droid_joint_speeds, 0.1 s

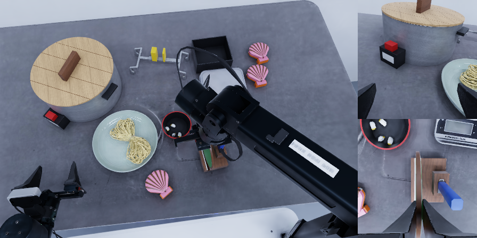R joints 39 97 90 -76 4 31, 262 -104 152, 14 2 -99, 14 -99 0, 6. L joints -4 1 1 -13 0 -7, 240 295 106, 96 -4 -26, -2 -99 10, 88. Camera 60 -22 763, 40 -2 -92, -10 -100 -2

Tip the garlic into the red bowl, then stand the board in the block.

[0.00, -0.02, -0.03, 0.02, 0.00, 0.01, 1.00, 0.00, 0.00, 0.00, 0.00, 0.00, 0.00, 0.00]
